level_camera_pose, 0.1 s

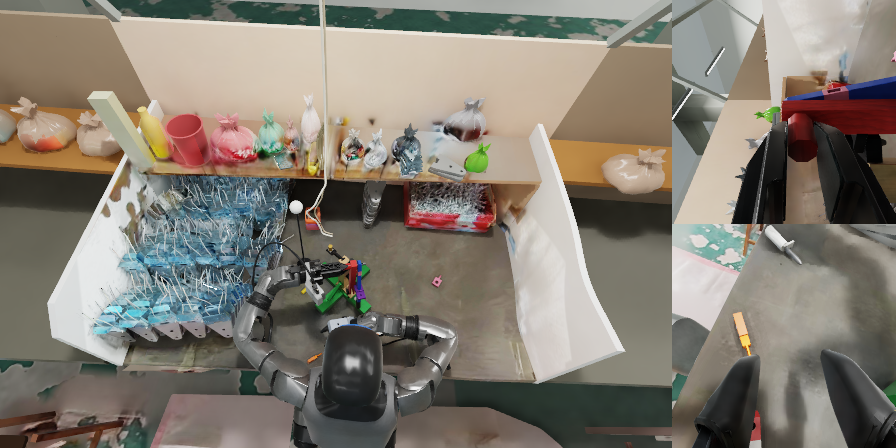R -26 1051 298, -82 56 -13, -25 -13 96, 37. L 26 865 435, 99 -1 16, 1 100 2, 16. Camera 1120, 0 83 56, 100 -1 0
R493763324418556487475487596037 L507716359599499516501600502016

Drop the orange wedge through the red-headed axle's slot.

R492765320432568472457495590037 L506716359600498507502600502000
